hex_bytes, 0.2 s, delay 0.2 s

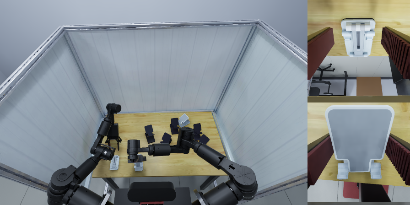R -135 1153 412, -3 95 30, 99 0 10, 64. L -336 1172 508, 3 81 -59, 100 0 4, 61. Camera 1244, -1 76 65, 100 1 0

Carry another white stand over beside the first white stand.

8008008008008008006217DDBE283F7F18147DF453
